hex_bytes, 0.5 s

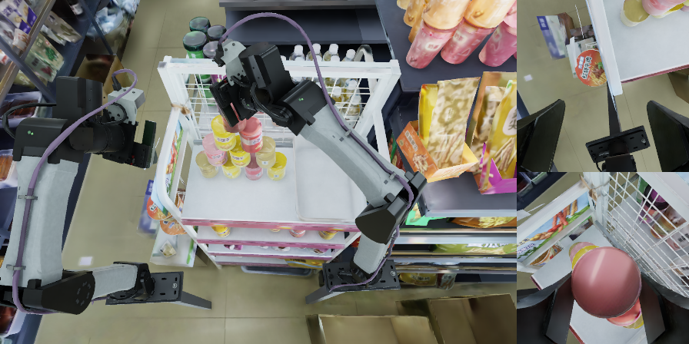R -72 540 469, -62 50 60, 69 0 72, 63. L -298 582 357, 17 82 54, 95 1 -30, 86. Camera 896, -1 89 46, 100 1 0

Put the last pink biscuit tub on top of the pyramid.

8037FE80080080080064E800800800800800800000
